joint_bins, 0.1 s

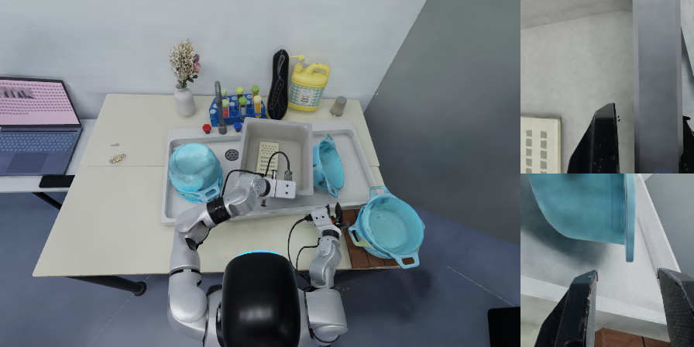R joints 4 -8 -7 -39 -40 40 18, 303 -267 107, 92 -31 -22, -9 -74 67, 27. L joints -84 21 -53 7 -8 51 -52, 347 -90 146, 31 -57 -76, -89 11 -44, 15. Camera -21 27 868, 51 -7 -86, -4 -100 5

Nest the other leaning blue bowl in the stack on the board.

119 126 130 138 124 129 125 87 128 128 128 128 128 128 128 1
